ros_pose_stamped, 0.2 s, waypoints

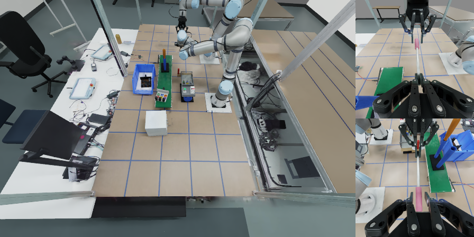R 391 -315 287, 1 43 -90, 100 -3 0, 37. L 396 -153 273, -3 -71 -71, -100 4 0, 11. Camera 461 1142 1032, -4 -49 -87, -100 0 5
right_pose: {position: {x: 0.3910, y: -0.3146, z: 0.2873}, orientation: {x: -0.700, y: -0.679, z: -0.158, w: 0.155}}
right_gripper: {position: 0.0366}
left_pose: {position: {x: 0.3964, y: -0.1526, z: 0.2728}, orientation: {x: 0.641, y: -0.664, z: 0.266, w: 0.277}}
left_gripper: {position: 0.0105}

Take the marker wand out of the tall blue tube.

right_pose: {position: {x: 0.3910, y: -0.3108, z: 0.2801}, orientation: {x: -0.700, y: -0.679, z: -0.158, w: 0.155}}
right_gripper: {position: 0.0364}
left_pose: {position: {x: 0.3966, y: -0.1525, z: 0.2729}, orientation: {x: 0.641, y: -0.664, z: 0.266, w: 0.277}}
left_gripper: {position: 0.0002}
